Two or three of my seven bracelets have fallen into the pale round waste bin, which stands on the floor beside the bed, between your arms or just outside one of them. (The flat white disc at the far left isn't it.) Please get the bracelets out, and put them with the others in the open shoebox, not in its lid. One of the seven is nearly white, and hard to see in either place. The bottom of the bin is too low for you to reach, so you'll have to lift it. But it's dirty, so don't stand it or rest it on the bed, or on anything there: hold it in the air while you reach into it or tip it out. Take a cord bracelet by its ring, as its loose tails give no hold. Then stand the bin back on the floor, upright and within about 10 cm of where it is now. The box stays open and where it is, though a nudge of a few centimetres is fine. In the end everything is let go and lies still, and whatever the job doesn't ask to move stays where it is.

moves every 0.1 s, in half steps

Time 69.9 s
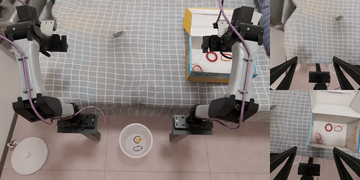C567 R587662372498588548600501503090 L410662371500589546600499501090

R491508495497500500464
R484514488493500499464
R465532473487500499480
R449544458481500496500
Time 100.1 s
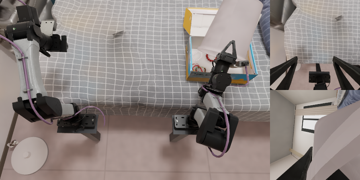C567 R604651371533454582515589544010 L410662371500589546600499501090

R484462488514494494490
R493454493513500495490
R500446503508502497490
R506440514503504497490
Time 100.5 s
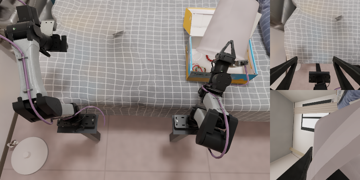C567 R603651373531456584513590542010 L410662371500589546600499501090

R509424531496506499490
R511410541490506499490
R509394549479506499490
R506388555470508500490
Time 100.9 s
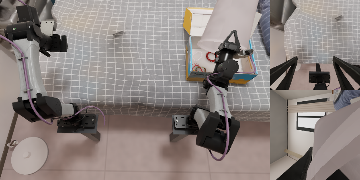C567 R605643381530466589511594532010 L410662371500589546600499501090

R499392548460508498490
R497404541453508500490
R494426533446508499490
R494448530439510498490
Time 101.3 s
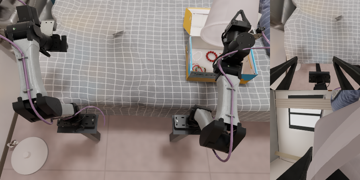C567 R602624387529483594510598515010 L410662371500589546600499501090

R485470525435508496490
R481482518432506494490
R468484502433504489490
R457482487436502484490
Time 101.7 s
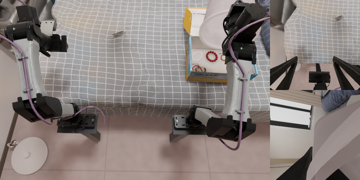C567 R596617391526512596511598485010 L410662371500589546600499501090

R452492466440500479490
R452504449443500476490
R454508443454498476490
R457508443461498474490
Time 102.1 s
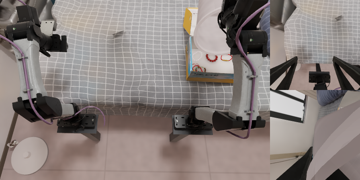C567 R583612384517529594518593468010 L410662371500589546600499501090

R459504448468496476490
R457502449474494475490
R456502450479492478490
R455506452481492479490
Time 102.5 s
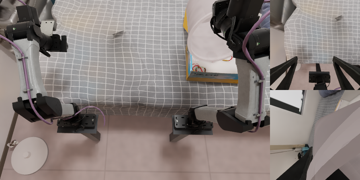C567 R570609376506536593527589464010 L410662371500589546600499501090

R455516455481490482490
R453524459481490482490
R455530463481488482490
R455536463481488482490
